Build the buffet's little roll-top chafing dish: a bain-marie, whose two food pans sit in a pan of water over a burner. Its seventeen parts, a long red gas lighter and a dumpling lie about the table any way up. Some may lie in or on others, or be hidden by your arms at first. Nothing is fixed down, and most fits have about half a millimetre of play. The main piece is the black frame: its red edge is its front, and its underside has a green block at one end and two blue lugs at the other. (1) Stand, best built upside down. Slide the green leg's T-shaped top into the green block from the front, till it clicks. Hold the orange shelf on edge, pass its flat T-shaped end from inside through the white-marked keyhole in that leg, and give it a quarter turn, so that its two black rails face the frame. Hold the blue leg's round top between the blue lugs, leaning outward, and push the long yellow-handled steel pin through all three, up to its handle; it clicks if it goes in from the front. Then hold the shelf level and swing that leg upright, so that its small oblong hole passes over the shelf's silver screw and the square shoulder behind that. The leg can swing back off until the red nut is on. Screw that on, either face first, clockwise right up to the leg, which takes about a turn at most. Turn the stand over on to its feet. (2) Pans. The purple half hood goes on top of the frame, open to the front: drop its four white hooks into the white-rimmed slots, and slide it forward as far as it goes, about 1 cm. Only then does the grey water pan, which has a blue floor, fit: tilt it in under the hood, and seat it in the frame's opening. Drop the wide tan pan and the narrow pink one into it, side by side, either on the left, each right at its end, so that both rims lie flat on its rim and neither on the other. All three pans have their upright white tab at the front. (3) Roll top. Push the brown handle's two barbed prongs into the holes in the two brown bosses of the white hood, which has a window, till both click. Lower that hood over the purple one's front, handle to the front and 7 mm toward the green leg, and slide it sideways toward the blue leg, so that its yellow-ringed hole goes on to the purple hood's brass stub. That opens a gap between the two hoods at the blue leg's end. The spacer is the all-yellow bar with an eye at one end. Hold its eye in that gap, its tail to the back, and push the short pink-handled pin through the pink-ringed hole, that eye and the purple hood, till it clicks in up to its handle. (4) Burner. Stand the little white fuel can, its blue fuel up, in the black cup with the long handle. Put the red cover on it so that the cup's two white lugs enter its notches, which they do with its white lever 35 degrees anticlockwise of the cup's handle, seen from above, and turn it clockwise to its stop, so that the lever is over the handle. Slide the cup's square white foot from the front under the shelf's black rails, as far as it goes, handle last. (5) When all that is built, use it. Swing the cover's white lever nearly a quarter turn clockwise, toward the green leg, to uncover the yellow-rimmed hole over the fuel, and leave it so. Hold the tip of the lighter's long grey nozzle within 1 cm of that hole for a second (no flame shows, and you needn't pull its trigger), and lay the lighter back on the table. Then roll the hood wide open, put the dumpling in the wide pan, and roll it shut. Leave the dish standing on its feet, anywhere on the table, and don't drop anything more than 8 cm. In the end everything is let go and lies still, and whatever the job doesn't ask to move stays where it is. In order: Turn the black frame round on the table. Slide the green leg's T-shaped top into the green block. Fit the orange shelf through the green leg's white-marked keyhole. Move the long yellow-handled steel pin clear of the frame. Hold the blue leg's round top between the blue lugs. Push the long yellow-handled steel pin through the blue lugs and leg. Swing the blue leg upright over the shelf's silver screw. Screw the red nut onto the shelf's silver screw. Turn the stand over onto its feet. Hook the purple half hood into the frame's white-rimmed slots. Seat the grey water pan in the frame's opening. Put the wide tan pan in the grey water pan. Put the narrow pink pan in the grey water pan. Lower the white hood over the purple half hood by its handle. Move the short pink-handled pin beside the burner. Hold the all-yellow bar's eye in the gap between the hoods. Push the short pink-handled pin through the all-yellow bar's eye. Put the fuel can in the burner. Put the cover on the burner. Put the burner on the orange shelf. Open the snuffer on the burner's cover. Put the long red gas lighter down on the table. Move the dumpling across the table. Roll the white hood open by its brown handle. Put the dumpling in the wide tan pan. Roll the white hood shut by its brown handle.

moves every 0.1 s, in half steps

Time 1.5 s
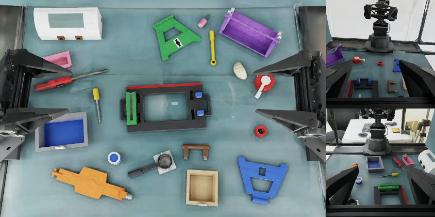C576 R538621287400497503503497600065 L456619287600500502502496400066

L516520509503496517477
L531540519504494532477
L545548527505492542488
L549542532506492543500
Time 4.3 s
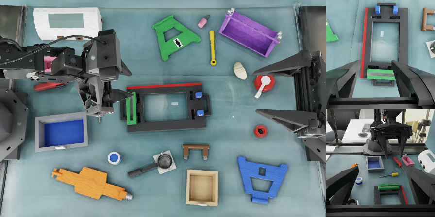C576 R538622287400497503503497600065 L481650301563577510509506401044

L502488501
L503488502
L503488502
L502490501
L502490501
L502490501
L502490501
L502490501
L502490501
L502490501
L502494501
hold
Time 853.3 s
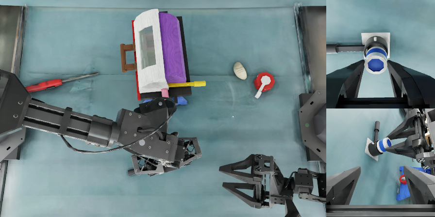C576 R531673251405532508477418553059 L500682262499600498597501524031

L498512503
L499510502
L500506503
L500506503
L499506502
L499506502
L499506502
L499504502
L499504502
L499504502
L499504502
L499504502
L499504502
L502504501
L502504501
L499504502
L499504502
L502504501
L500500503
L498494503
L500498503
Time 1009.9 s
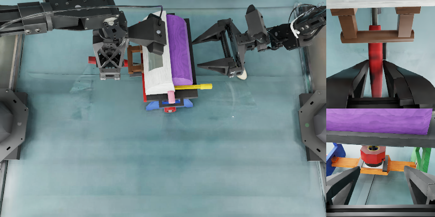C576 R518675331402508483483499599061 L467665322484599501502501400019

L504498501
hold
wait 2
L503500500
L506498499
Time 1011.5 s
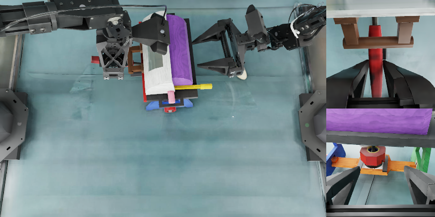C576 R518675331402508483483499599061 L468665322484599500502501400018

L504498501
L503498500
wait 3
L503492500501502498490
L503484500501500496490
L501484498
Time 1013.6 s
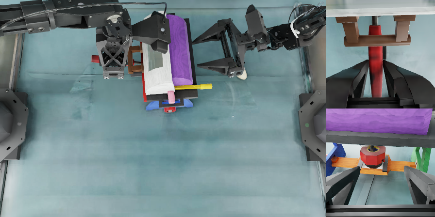C576 R518675331402508483483499599061 L469663322485599500502501400019

hold
hold
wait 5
L496502502
L494502501
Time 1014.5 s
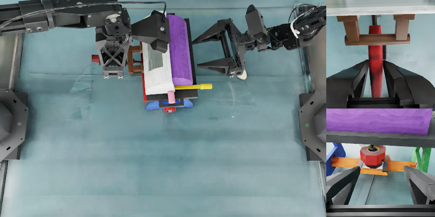C576 R518675331402508483483499599061 L469663322486599501502501400019

L493500500
L488502499
L486504500
L486504500
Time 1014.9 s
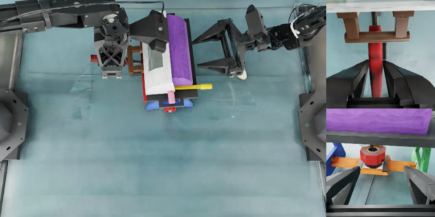C576 R518675331402508483483499599061 L468662321487599501502501400019

L487506501
L489506502
L492506501
L492506501
L492506501
L492506501
L492506501
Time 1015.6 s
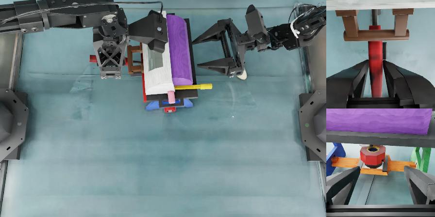C576 R518675331402508483483499599061 L468662321487599501502501400019

L492504501
L493504503
L496502502
hold
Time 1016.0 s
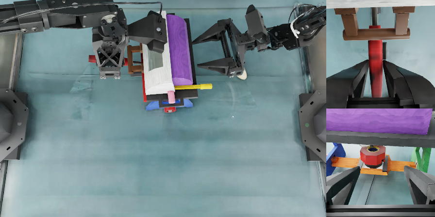C576 R518675331402508483483499599061 L467662321486599501502501400019

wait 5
L497504500
L498504499
L500504500
L498504499
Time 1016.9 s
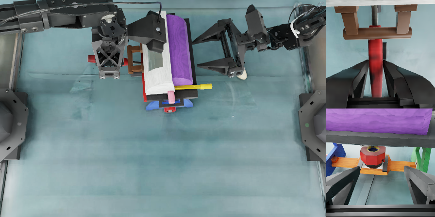C576 R518675331402508483483499599061 L467663322486599501503501400019

hold
hold
hold
hold
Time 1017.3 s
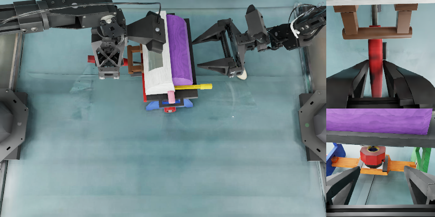C576 R518675331402508483483499599061 L467663322486599501503501400019

hold
hold
hold
hold
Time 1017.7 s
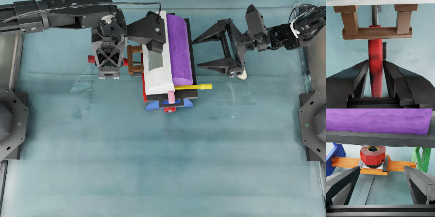C576 R518675331402508483483499599061 L467663322486599501503501400019

hold
hold
hold
hold
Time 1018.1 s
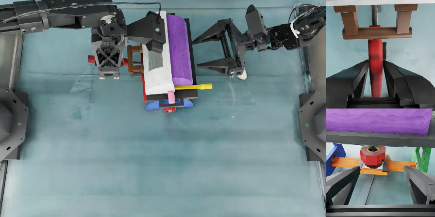C576 R518675331402508483483499599061 L467663322486599501503501400019

hold
hold
hold
L491496499
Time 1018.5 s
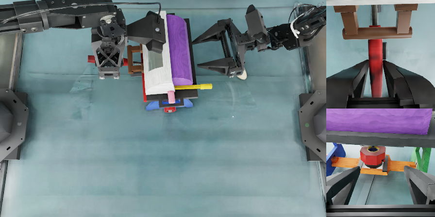C576 R518675331402508483483499599061 L466663321486599501503501400019

L484490499
L477488501
L473488500
L466486500
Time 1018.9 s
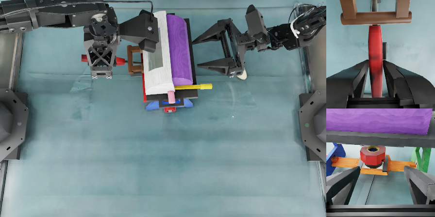C576 R518675331402508483483499599061 L463661321486599501502501400019

L462484498
L460482499
L461480500501498498490
L452480498
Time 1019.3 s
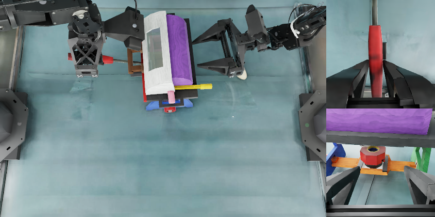C576 R518675331402508483483499599061 L455657321487599501502502400019

L442478499
L433478497
L426478497
L423480485500500500490
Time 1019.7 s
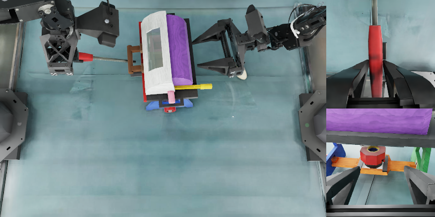C576 R518675331402508483483499599061 L445653320488599502502502400019

L425482474500500497490
L439486472498500496490
L454488458498498496490
L464490440499498494490
